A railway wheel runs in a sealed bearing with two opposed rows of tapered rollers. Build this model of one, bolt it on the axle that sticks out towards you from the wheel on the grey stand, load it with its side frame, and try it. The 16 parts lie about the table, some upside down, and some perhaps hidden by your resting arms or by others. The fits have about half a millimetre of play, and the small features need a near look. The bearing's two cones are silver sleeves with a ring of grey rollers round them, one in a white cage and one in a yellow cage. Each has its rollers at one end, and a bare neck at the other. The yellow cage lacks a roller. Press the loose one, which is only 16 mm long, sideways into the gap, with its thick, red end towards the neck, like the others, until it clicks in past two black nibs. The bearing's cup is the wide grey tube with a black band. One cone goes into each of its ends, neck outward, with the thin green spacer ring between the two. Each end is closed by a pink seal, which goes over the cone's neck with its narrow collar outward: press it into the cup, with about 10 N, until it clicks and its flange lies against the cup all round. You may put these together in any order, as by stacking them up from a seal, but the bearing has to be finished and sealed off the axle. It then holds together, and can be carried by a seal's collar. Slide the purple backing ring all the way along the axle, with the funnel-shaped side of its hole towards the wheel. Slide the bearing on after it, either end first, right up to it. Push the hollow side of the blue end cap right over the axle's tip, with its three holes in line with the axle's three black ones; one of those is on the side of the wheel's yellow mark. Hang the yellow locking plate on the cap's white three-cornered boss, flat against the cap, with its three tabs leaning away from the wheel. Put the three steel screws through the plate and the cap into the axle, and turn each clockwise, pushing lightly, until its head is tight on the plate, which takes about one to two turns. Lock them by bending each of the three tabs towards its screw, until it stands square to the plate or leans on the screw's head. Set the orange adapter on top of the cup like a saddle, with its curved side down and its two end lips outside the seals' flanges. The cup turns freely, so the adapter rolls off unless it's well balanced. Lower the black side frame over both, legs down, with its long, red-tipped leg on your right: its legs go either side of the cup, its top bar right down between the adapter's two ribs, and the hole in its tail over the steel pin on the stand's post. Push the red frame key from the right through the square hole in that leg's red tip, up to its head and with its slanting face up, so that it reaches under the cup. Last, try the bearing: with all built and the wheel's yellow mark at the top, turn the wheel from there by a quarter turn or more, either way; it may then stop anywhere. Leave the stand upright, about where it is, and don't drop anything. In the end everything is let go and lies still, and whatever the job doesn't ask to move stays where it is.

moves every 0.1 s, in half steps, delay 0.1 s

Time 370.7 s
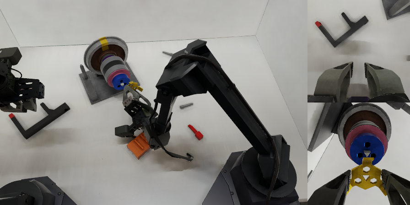C556 R480649366455501589455414478044 L414631332497599515401499485021

R492496499
R492496499
R492498501
R492496499
R496498499
hold
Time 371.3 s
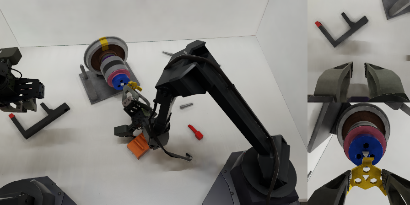C556 R479649366455500589456413478044 L414631332497599515401499485021

hold
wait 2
R490504502
R481508505502500500490
R479510505
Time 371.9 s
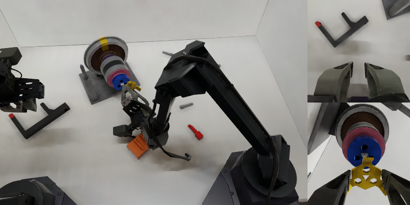C556 R477649366455499589457412477044 L414631331497599515401499485021

R485508504
R487508504
R487508506503500496490
R487508506
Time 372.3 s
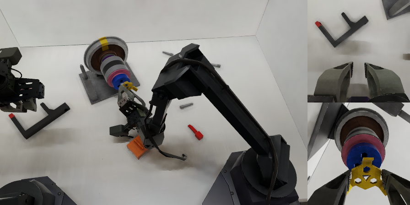C556 R475650367454498589457413477044 L414631331497599515401499485021

R485508506
R489504506
R493504503
hold
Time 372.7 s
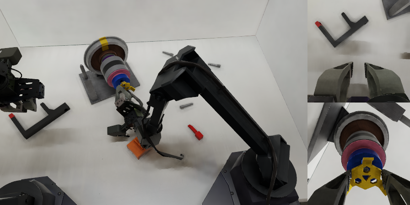C556 R472652368454498589457413476044 L414631331497599515401499485021

hold
hold
hold
hold
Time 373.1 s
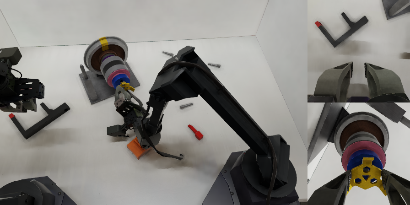C556 R472652368454498589457413476044 L414631331497599515401499485021

hold
hold
R499498504
R497498506
R496498512
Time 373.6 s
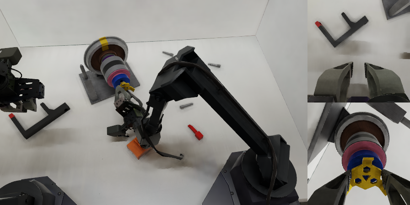C556 R472652368454498589456413476044 L414631331497599515401499485021

R495498517
R497500522
R499500520
R501500518
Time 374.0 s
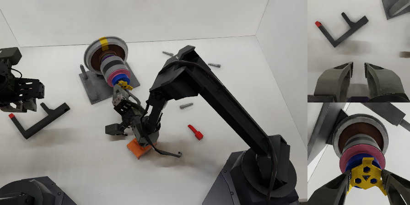C556 R470652369453498588456413475044 L414631331497599515401499485021

R499500520
R499500520
R501500520
R501498520
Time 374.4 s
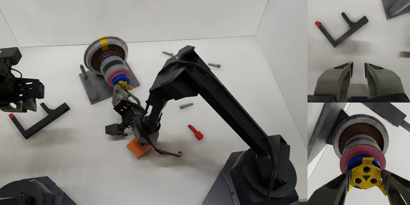C556 R470652369453499588456414475044 L414631331497599515401499485021

R501498520
R501498520
R501498520
R501498520
R503496523
R501498520
R501496520
R501498520
R501496520
R503496523
R501498520
R503496523
R503496521
R501496520
R503498523
R501496520
R504496515
R509496509
R517494496
R522494487
R522496485
R522490487
R522486489
